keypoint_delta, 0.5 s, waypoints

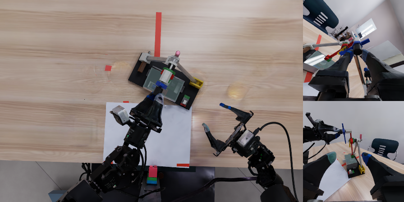R 181 1008 30, -74 -14 66, 66 0 75, 70. L 19 965 84, 44 -7 89, 49 -82 -31, 22. Camera 1209, 0 100 7, 100 0 0

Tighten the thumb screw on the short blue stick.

R500500500497500497503500503 L501495504497539505502475497
